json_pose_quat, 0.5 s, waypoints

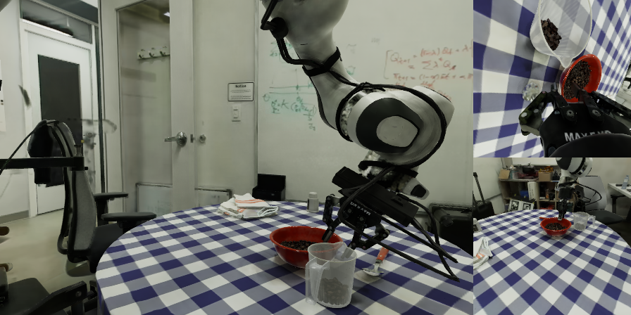R 623 -164 54, -5 46 -89, -7 88 46, 41. Camera 40 -391 294, 75 65 -8, 66 -76 0
{"arm": {"position": [0.623, -0.164, 0.054], "rotation": [0.017, 0.043, -0.970, -0.238], "gripper": 0.041}}

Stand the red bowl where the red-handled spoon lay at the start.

{"arm": {"position": [0.630, -0.165, 0.047], "rotation": [0.011, 0.043, -0.972, -0.231], "gripper": 0.040}}
